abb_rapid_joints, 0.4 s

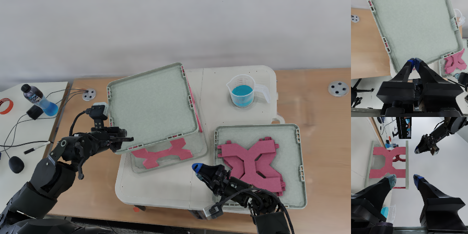R joints 1 30 -27 73 -60 -29 51, 256 -28 184, 39 92 1, -1 0 100, 40. L joints -21 -55 25 111 -65 30 58, 335 182 235, 58 -18 -79, -6 -98 18, 0. Camera -3 -203 993, 44 27 -86, 14 -96 -23
T_ROB_R: MoveAbsJ [1.3,30.2,-26.9,73.3,-60.2,-28.9,51.0], vmax, fine, tool0;
T_ROB_R: g_MoveTo 39.9;
T_ROB_L: MoveAbsJ [-20.8,-54.6,24.9,111.2,-65.2,30.2,58.0], vmax, fine, tool0;
T_ROB_L: g_MoveTo 0.0;

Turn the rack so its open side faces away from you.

T_ROB_R: g_MoveTo 40.3;
T_ROB_L: MoveAbsJ [18.1,-63.5,-1.4,123.6,-73.5,26.3,38.3], vmax, fine, tool0;
